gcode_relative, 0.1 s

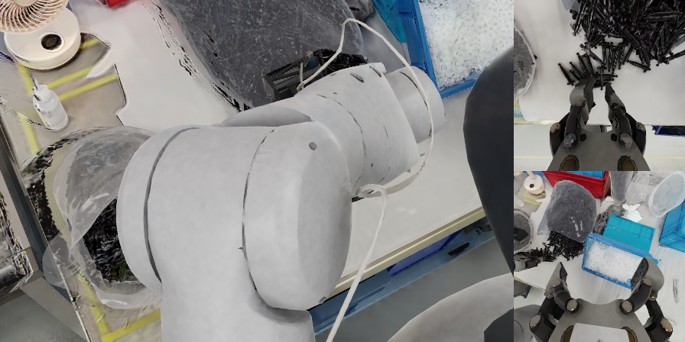R 450 -333 259, 75 24 -62, 31 -95 1, 121. L 401 -53 56, 34 0 -94, 1 -100 0, 16. Camera 91 210 843, 38 -20 -90, -47 -88 0

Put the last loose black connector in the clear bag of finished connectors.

T2 G91 G1 X1.0 Y-1.0 Z-2.4 A0.0 B0.0 C0.0 S16.3
